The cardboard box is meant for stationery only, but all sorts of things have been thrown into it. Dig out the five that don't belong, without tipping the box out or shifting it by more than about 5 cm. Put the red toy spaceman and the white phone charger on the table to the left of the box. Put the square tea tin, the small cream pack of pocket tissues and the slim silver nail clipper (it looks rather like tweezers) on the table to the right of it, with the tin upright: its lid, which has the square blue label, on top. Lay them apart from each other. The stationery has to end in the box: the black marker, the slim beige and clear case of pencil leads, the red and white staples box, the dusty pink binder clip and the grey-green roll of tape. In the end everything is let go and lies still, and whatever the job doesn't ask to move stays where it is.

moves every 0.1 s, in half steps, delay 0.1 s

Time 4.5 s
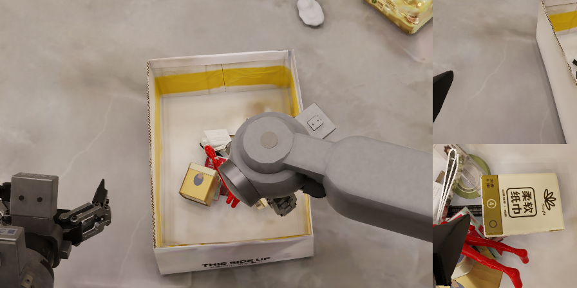C567 R512755340500597524562519424086e594666288 L448711327506558581600500493099e388675196

R498520500
R498518500
R496518500
R496518500
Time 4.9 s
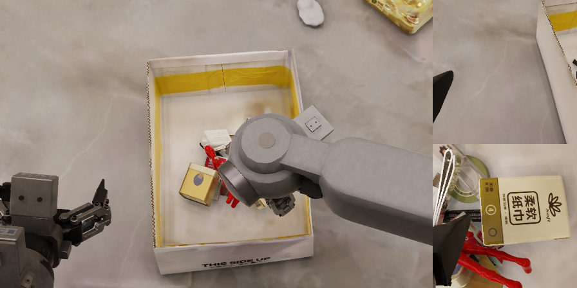C567 R512759341500597524562519424086e593667288 L448711327506558581600500493099e388675196

R498518500
R498512498
R498506498
R496502498
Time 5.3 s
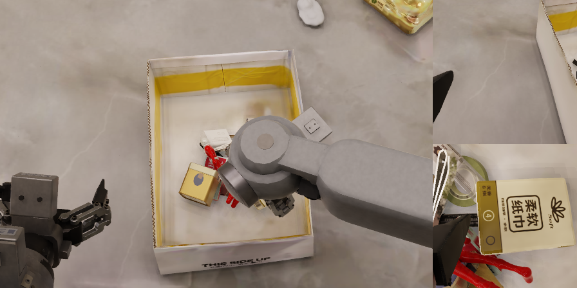C567 R512761341500597524562519424086e593668288 L448711327506558581600500493099e388675196

R496502496
R496502496
R496502496
R496500498
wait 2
R500500500500500500494
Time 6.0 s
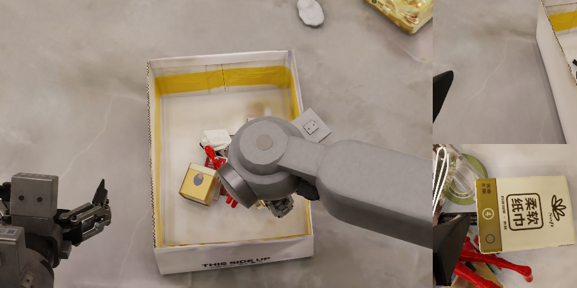C567 R512761341500597524562519424086e592668288 L448711327506558581600500493099e388675196

R500500500500500500494
R500500500500500500487
R500500500500500500487
R500500500500500500487
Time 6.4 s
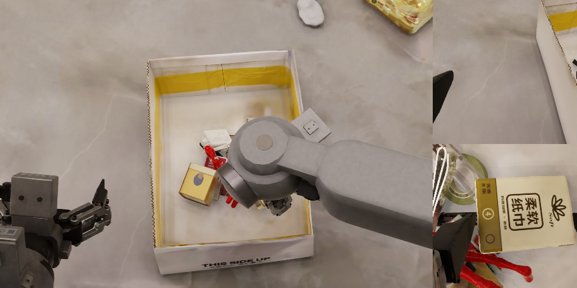C567 R512761341500597524562519424076e592668288 L448711327506558581600500493099e388675196

R500500500500500500487
R500500500500500500487
R500500500500500500487
R500500500500500500494
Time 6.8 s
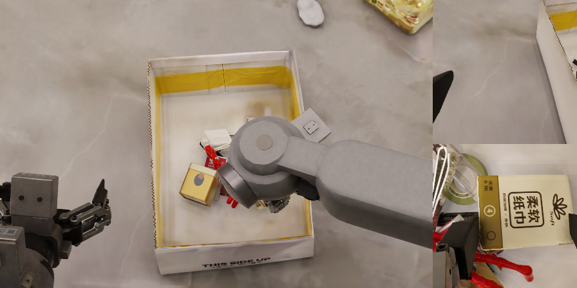C567 R512761341500597524562519424067e592668288 L448711327506558581600500493099e388675196

R500500500500500500494
R498484496500500500494
R499466494500500500504
R501434494
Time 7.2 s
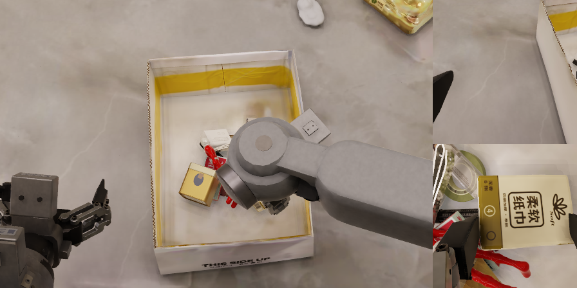C567 R511760340500597523562518424067e593668288 L448711327506558581600500493099e388675196

R501414492
R497398492
R495394490
R497392490
